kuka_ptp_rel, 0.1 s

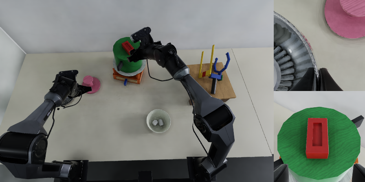R joints 30 114 -110 4 41 -5, 490 -14 292, 66 41 -63, 53 -85 0, 66. L joints -6 94 -60 18 44 -27, 355 305 138, 32 20 -93, 17 -97 -15, 5. Camera -1 -2 857, 44 0 -90, -2 -100 -1

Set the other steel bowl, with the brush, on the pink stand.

L: PTP_REL {A1 -0.72, A2 1.73, A3 -2.89, A4 -2.09, A5 0.20, A6 5.71}
L: GRIP(0.0)
